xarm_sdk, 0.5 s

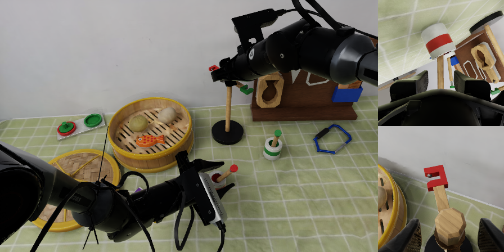R 526 -56 200, 69 29 -66, 39 -92 0, 42. L 342 -22 74, 51 -80 -31, 82 36 43, 41. Camera 18 20 539, 71 4 -70, -1 -100 -7
right.set_servo_cartesian([526.1, -56.5, 200.3, -180.0, -48.8, 22.8])
right.set_gripper_position(358)
left.set_servo_cartesian([341.5, -21.6, 74.0, 125.2, 58.0, 63.5])
left.set_gripper_position(347)

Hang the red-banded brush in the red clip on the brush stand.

right.set_servo_cartesian([530.5, -54.3, 200.9, -180.3, -49.5, 23.0])
right.set_gripper_position(356)
left.set_servo_cartesian([342.9, -22.0, 74.4, 125.1, 58.0, 63.6])
left.set_gripper_position(182)
